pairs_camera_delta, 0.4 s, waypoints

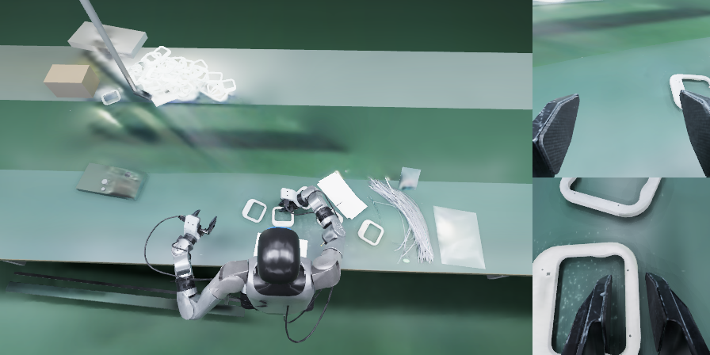R 63 131 1251, -73 37 57, 3 -82 57, 23. L -232 147 1116, 40 -66 64, 92 33 -22, 69. Camera 1188, -1 -46 -89

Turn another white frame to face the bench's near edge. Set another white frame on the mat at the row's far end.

R: position x=+21 y=-6 z=-29 rotation rx=+0.5 ry=-0.4 rz=+0.2 grip=+5 | L: position x=+39 y=-3 z=+29 rotation rx=-6.3 ry=-2.6 rz=+1.8 grip=-26
